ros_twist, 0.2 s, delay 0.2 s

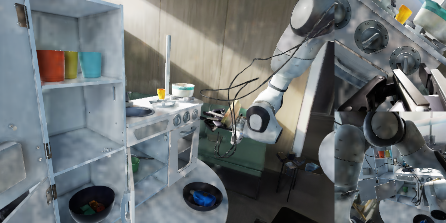R 622 -285 405, 99 11 2, 8 -81 58, 31. Camera 56 490 677, 71 -66 -26, -67 -74 4

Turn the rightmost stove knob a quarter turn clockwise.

twist: {linear: {x: 0.031, y: 0.004, z: -0.001}, angular: {x: 0.00, y: 0.00, z: 0.00}}
gripper: {position: 0.031}
